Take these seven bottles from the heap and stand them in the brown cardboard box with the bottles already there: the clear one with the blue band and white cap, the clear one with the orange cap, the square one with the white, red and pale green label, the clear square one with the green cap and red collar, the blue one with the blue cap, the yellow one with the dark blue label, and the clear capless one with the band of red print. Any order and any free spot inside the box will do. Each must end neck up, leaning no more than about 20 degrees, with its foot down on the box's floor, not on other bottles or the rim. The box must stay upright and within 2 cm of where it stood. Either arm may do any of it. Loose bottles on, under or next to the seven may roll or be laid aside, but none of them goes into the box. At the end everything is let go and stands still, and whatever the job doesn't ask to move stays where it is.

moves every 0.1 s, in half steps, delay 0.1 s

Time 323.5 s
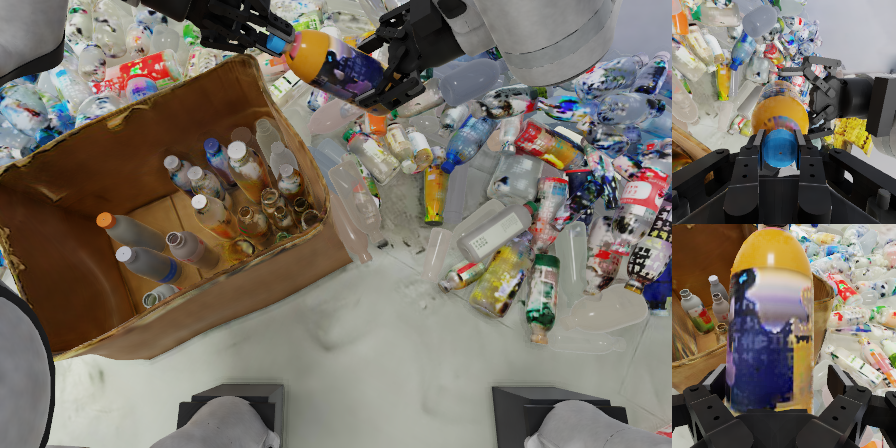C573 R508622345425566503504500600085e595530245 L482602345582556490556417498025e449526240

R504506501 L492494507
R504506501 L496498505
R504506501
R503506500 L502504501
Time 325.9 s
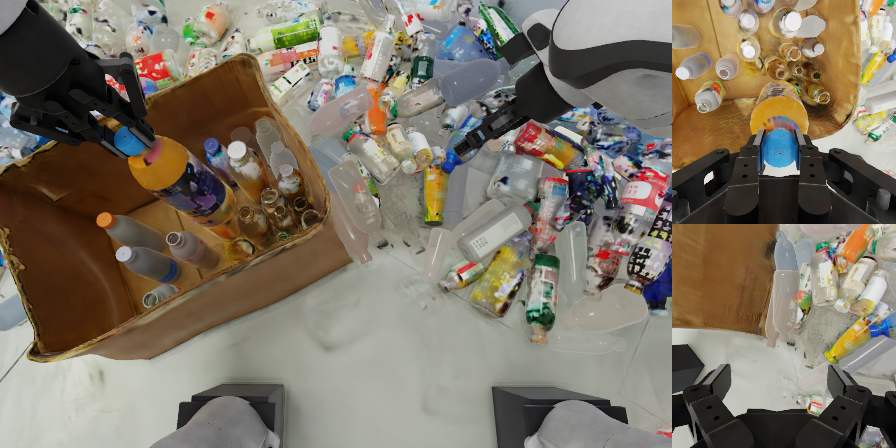C573 R555640324456590493575540553085e598522228 L441597302519598489593486534025e443521190

R568538458474570461500 L458604375512486531490
R568538458477570461500 L466630385513492517490
R568540458480570463500 L478654409512496507490
R567540460482572464500 L488670429510500503490
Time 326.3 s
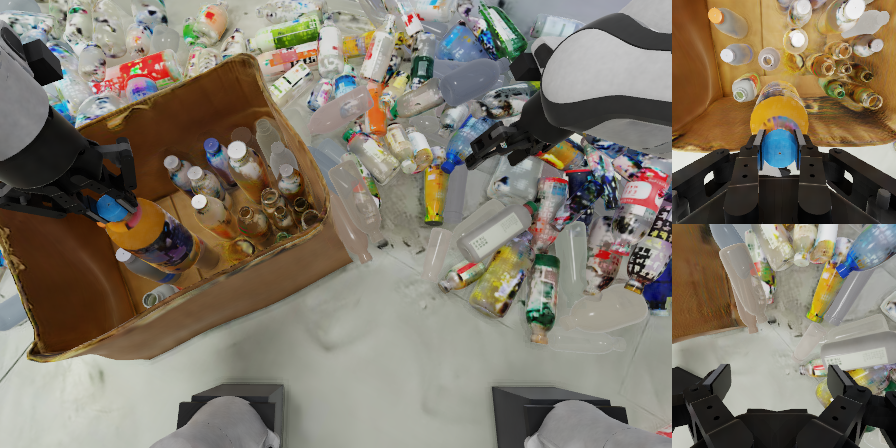C573 R564647318470595490594531517085e598522227 L432608286503599490591501541025e447525175

R567546460485576467500 L499678454510502500490
R566550462487578470500 L506682472508504499490
R563556465489580474500 L507682483508506499490
R562560466490580480500 L508682489506506499490
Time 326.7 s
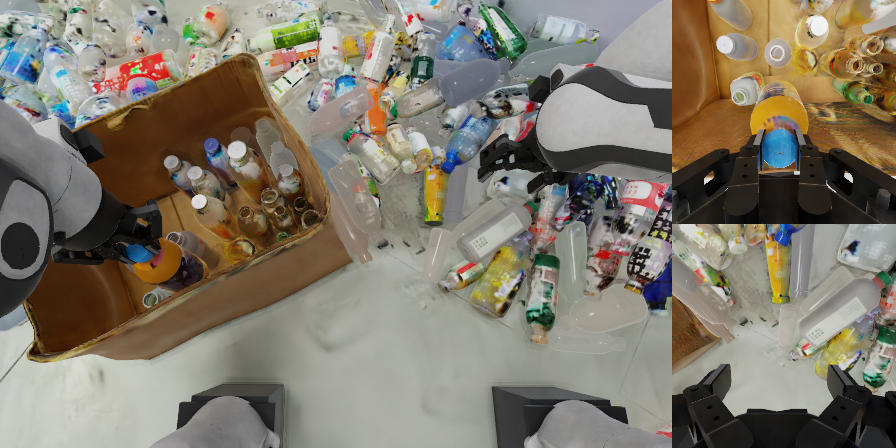C573 R573655312481598489596516478085e599522227 L431632279502600493590502543025e448526174

R559572471490582483500 L506684492504506498490
R553582475491582486500 L505684494502506497490
R547610480490580487500 L503672492501506498490
R540634483491578488500 L503660492
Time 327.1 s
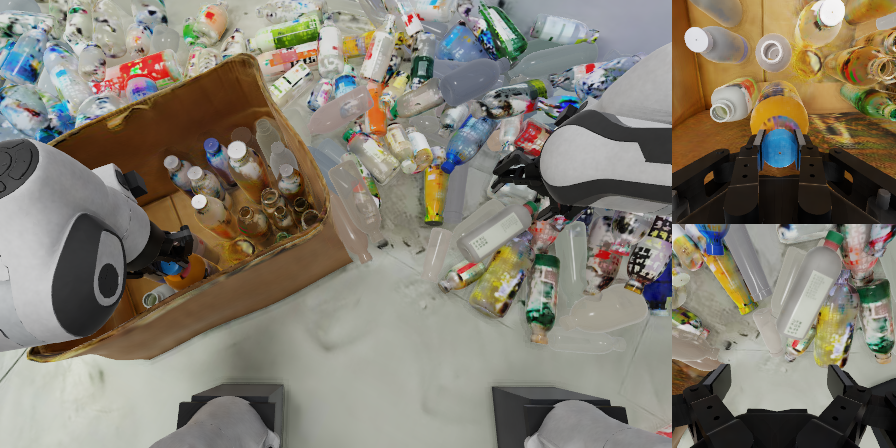C573 R581665307484598490579506440085e600523230 L431657279501600496590501543025e447521191

R526660489492560491500 L505630494
R509678494495542494500 L506606495
R491672498497524498500 L507576498
R479662502498512499500e521608650 L503556502
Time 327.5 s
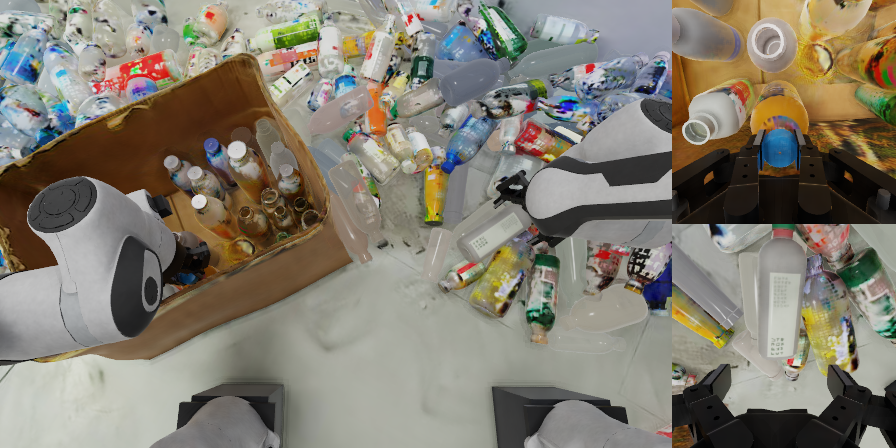C573 R586689302486598490557500418085e604531247 L431676277502600494591501542025e444520217

R477628511 L502542504
R480598517 L502536504
R486560522 L503526500
R491532526 L503516500
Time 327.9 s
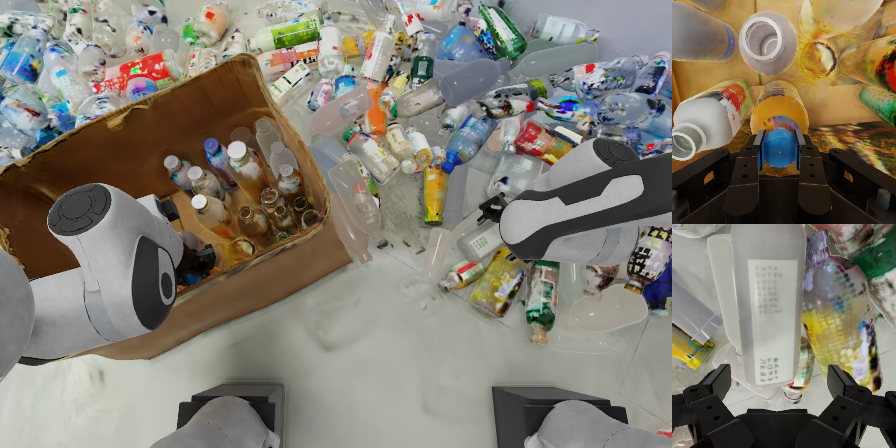C573 R584705300485598488555498416085e607542261 L431681278502600494591501542025e444521227

R494512525 L504508498
R496504522 L504506498
R497502518 L504506498
R497502515 L504506498
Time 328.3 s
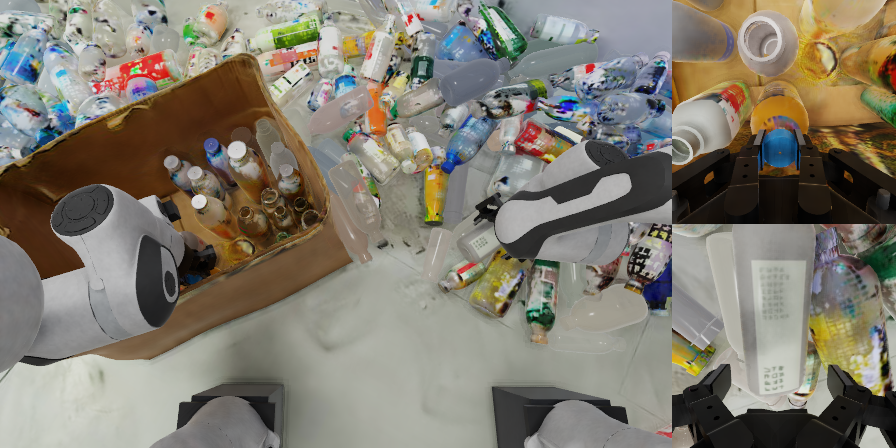C573 R583706302485598489555499416085e607544264 L431682278502600494591501542025e445522229

R496504512 L504506495
R497504508 L503506492
R499504504 L503506492
L503504492
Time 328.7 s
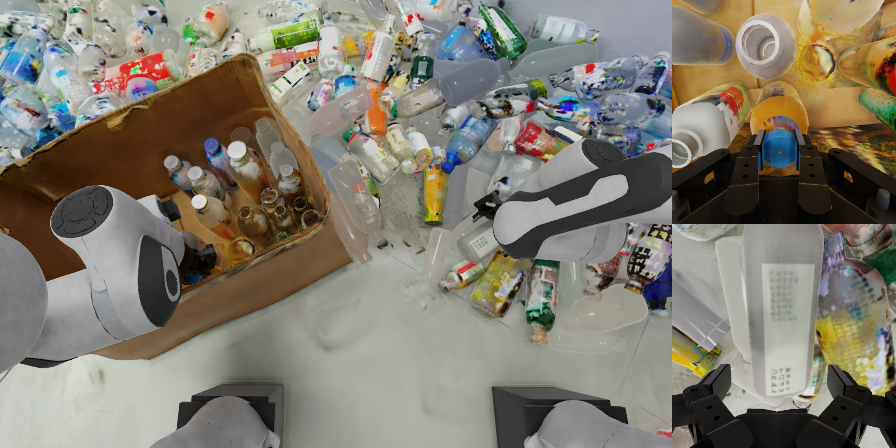C573 R583706303486598490555500416085e606544264 L431682279502600495591500541025e445522229

L503504492
L503504492
L503504492
L503504492
L503504492
R497510498 L503504492500500500527
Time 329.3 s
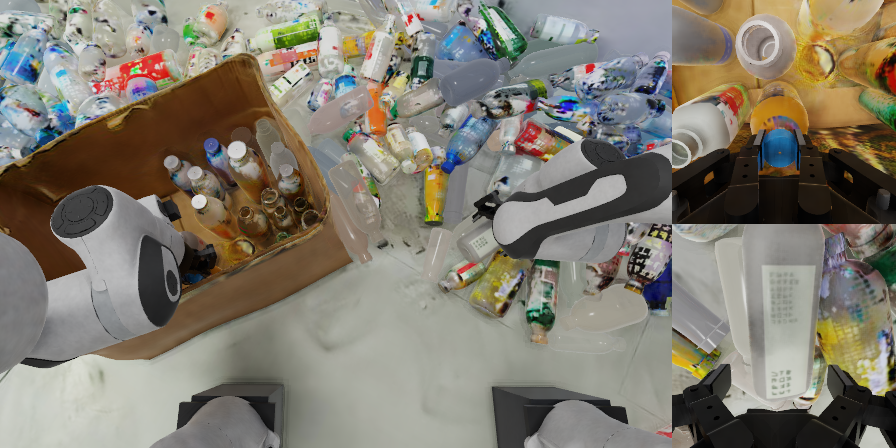C573 R583707303486598490555500416085e606545265 L431682279502600495591500541025e445522229

R494522495 L503502492500500500527
R489542494 L503502492500500500527
R488558493500502500500 L500500493500500500519
R489560494 L500498493500500500510
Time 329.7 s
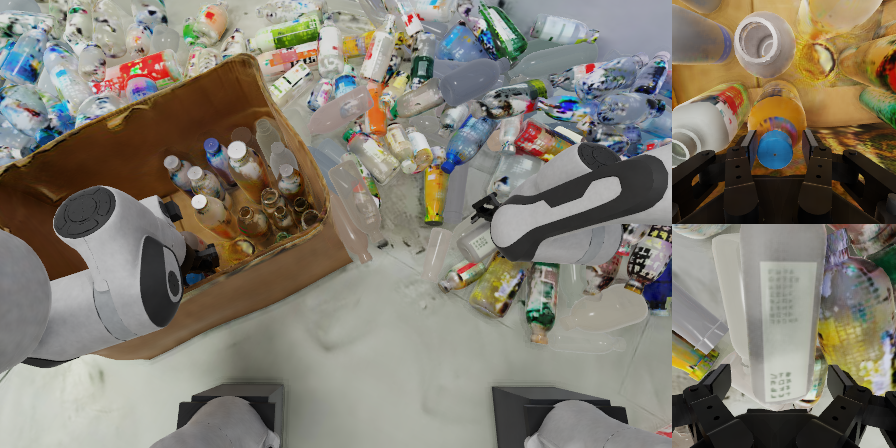C573 R582709303486598490555500416085e606547266 L431682279502600494591500541046e445522229

R491556496 L501496496
R491550498 L500486497
R492544501 L501476498
R493540502 L501452498
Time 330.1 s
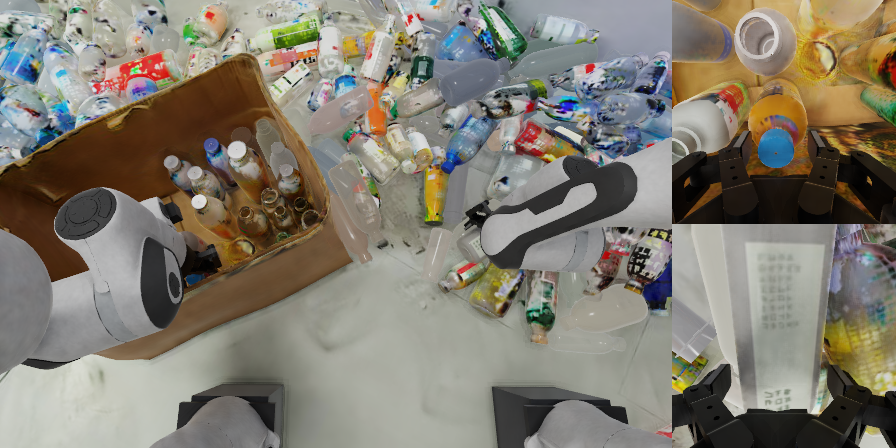C573 R581717301485598490554500416085e605554272 L431683278502600494591501541052e445522229

R494538501 L501428498
R496526502 L502396497
R498516503 L500370497
R499508504500500500460 L498350499
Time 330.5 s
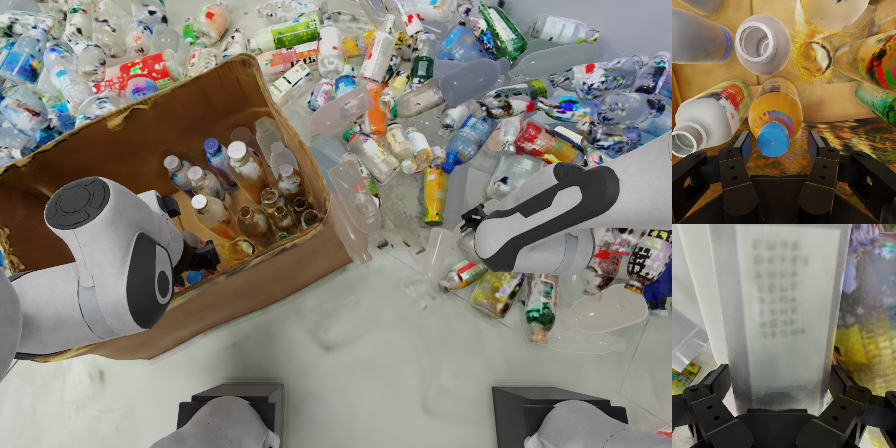C573 R580722301485598490554500416085e605558274 L432676279502600493592500540052e444520219

R500502503500500500460 L499338502
R502502501500500500460 L503334510505498504500
R502502494498502499460 L504336515
R502502491498502499460 L508344526502502497500
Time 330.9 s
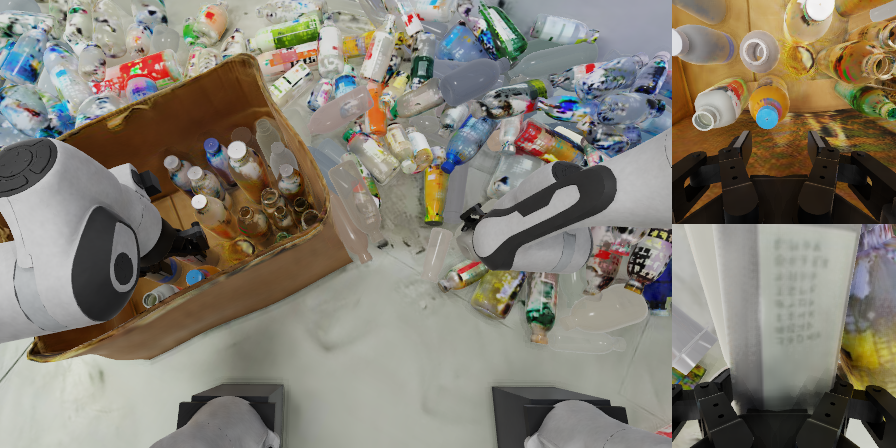C573 R580722303485599491554501416061e605559275 L434656282505600494592497539052e445520195

R503504490497500500460 L512352534500504490500
R506488489497500500460 L523366547501508476500
R508472489496500499460 L531378555501514466500
R510440490 L536394562501518458500
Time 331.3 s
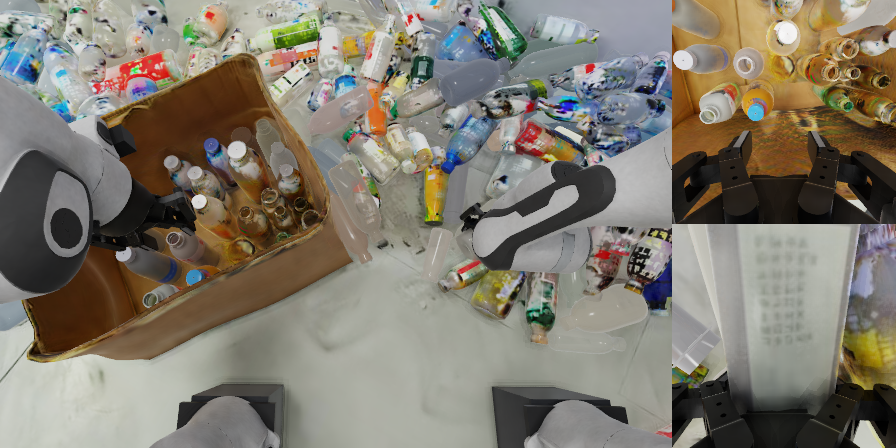C573 R579722303485599492554501416057e604558274 L437636288512599497592490537052e445522183

R511406488 L536406566499520454500
R512360491 L535418573500520453500
R512322491497498500490 L536428579500522453500
R507296488500484503490 L537438585502522454500
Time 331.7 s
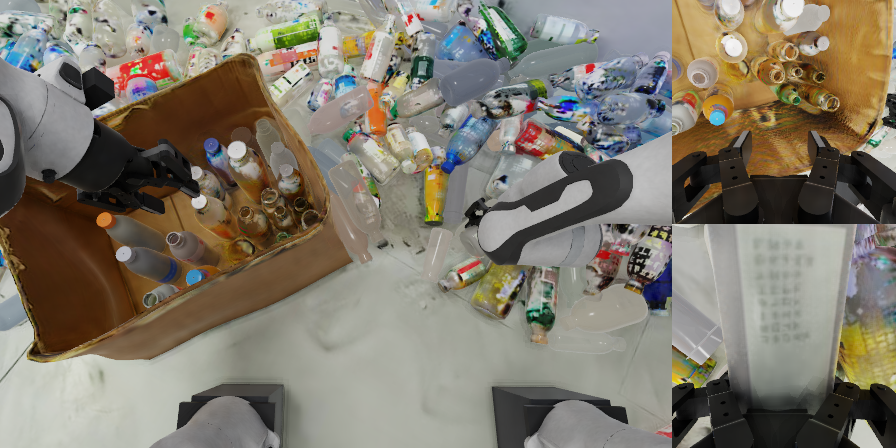C573 R580714304486599491554500416057e605551269 L444622298535594498590467528052e440522188

R507284480505470504490 L539442589503522455500
R504292478508448503490 L541448593504522454500
R503308475509432504490 L540448594506520455500
R497334478511422506490 L539450596509520454500
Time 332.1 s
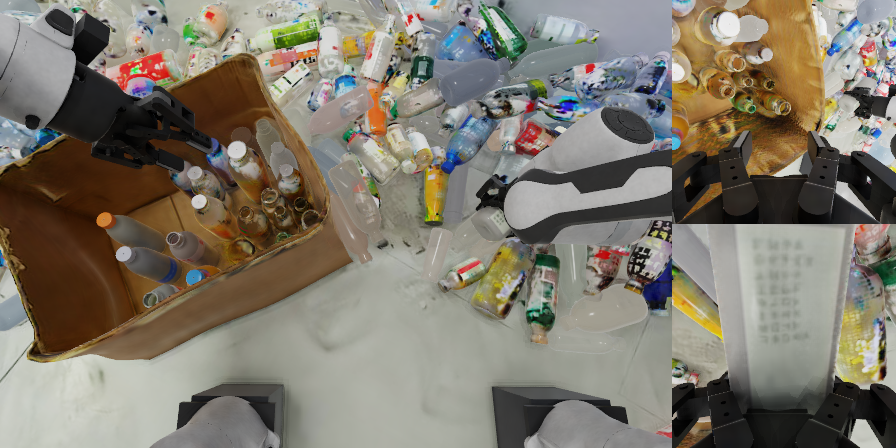C573 R579687307484598491567504426056e605533250 L452615311556583498581445518052e439520202

R490356483511418506490 L539450596510520453500
R481374489512416507490 L541448600512520454500
R472384494512416507490 L541448603514520453500
R459392505511416508490 L544448605513518460500
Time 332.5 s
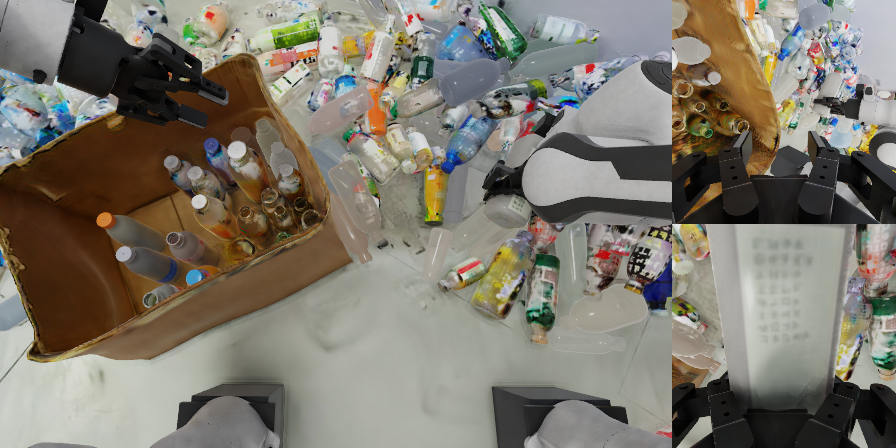C573 R576667307486599491590510458056e601523232 L459608325575566499566426508052e441520218

R450396513513416510490 L544448605511516466500
R439404522513416512490 L537452595508512476500
R431410526513416512490 L533454584505510484500
R421420529514416515490 L522460561503510490500
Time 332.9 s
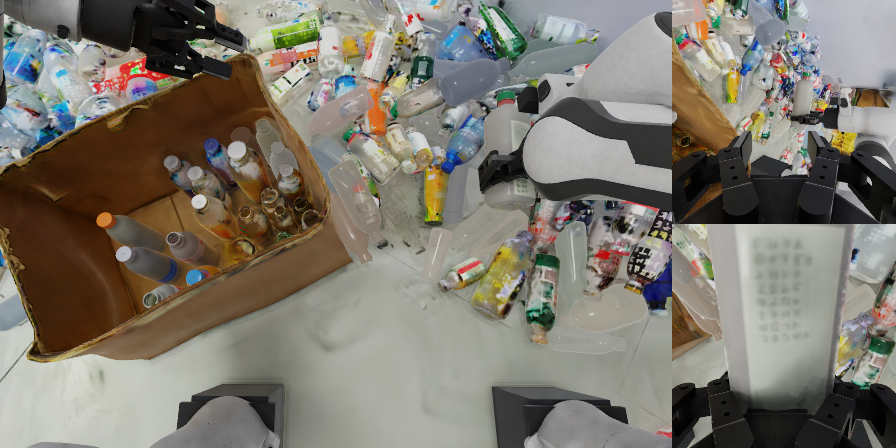C573 R570654311486599493599514499056e597521224 L467602340585553500553415500052e446523234

R417426531515416516490 L518464543500508493500
R411436533517416517490 L508472523499508494500
R409442535517416517490 L501476508498506496500
R404452539517416517490 L498478499498504496500
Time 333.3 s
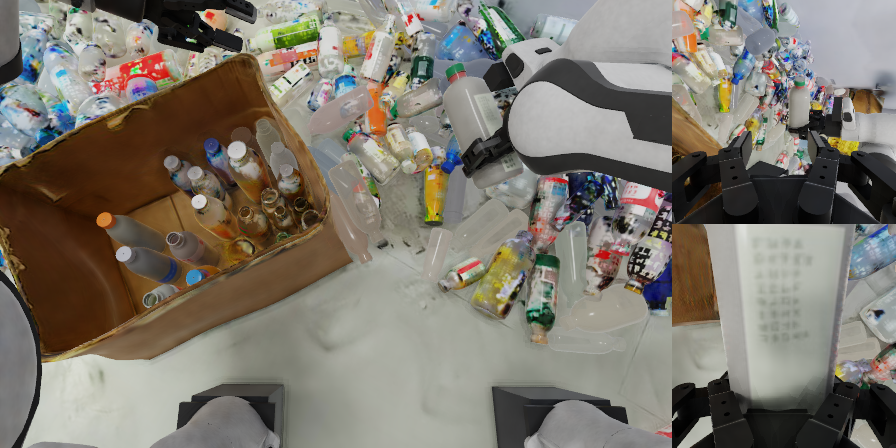C573 R559644318483599496590517540056e595521223 L470600347586551499551414498052e448526240

R400458541517416517490 L496478495498504496500
R400464545517416517490 L498478493498504496500
R400466545517416515490 L498478493498504496500
R399466550519416514490 L496480495
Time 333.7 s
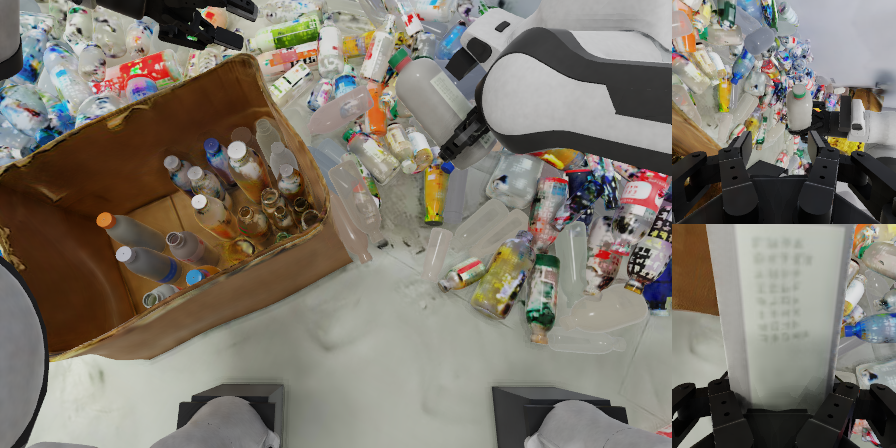C573 R544637325478597499562515577057e595522227 L470599347586551498551414497052e448526241

R396464553520414513490 L495486496
R385458562523416512490 L497494498
R373454570523420512490
R373454570519436511490
